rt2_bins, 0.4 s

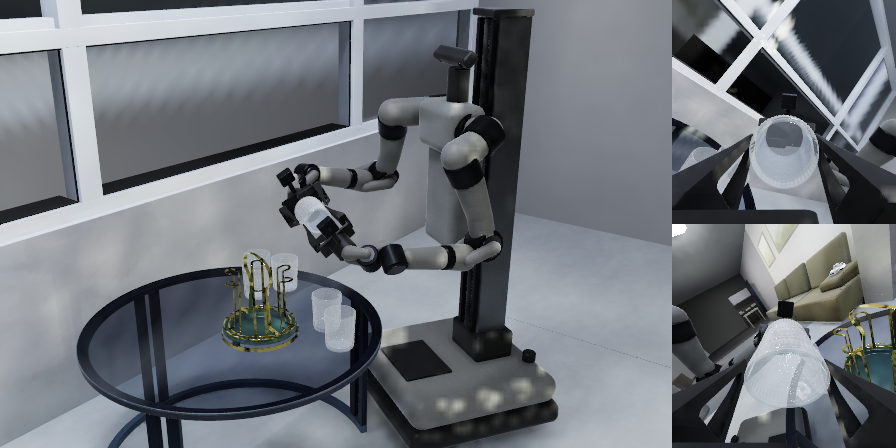R 399 -27 274, 0 100 -1, 86 0 -50, 90. L 403 38 276, 33 -84 44, -81 -1 59, 71. Camera 948 1706 901, -32 -88 -34, -94 34 0

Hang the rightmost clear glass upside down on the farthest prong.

0 129 94 127 123 122 133 0 134 131 131 136 131 130 169
